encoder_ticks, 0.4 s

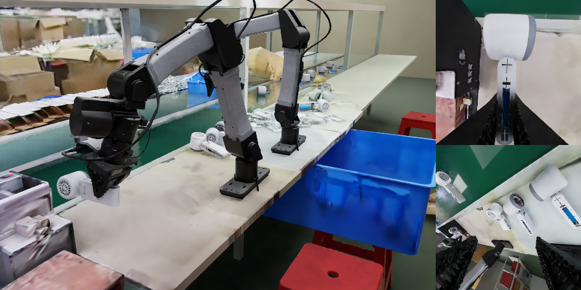R joints -4 86 74 -80 -27 25, 252 -123 168, 1 46 -89, -50 -77 -41, 94. L joints 73 109 84 -52 18 69, 173 555 95, 37 11 -92, 3 -99 -11, 20. Camera -411 1085 460, 46 -83 -33, -87 -49 0
2001,3027,2890,1143,1737,2330,94,2874,3284,3002,1461,2258,2836,20

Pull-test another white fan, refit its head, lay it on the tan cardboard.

1993,2992,2895,1166,1701,2318,94,2885,3349,2979,1465,2321,2879,0
